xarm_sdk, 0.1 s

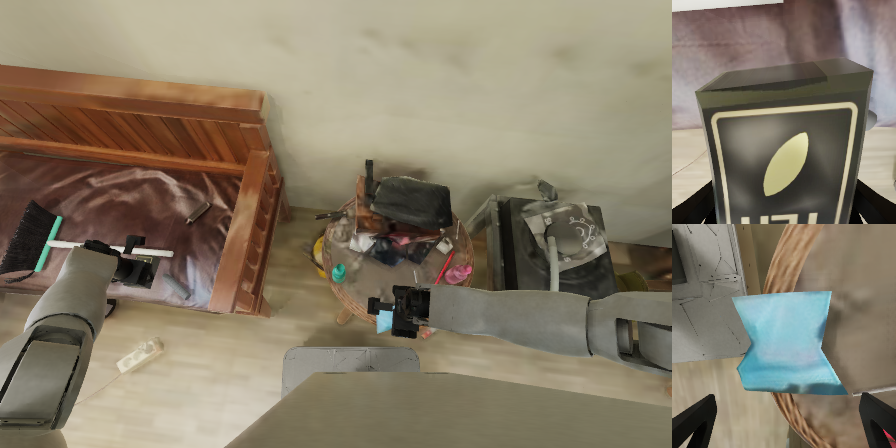R 269 -126 140, 0 6 -100, 99 -11 -1, 89. L 376 648 137, -2 0 -100, -15 -99 0, 65. Base. Head 0 68. Camera 159 60 1130, 37 0 -93, 0 -100 0
right.set_servo_cartesian([268.9, -126.2, 140.3, -179.6, -3.3, 83.7])
right.set_gripper_position(843)
left.set_servo_cartesian([375.6, 648.2, 136.6, 179.9, 0.9, -8.9])
left.set_gripper_position(611)
base.move(0.0, 0.0, 0.0)
head.move(0.0, 68.4)

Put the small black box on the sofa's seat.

right.set_servo_cartesian([284.5, -120.5, 142.8, -181.5, -4.1, 84.9])
right.set_gripper_position(850)
left.set_servo_cartesian([379.4, 661.2, 130.5, 180.8, 0.7, -8.6])
left.set_gripper_position(459)
base.move(-0.1, 0.0, 0.0)
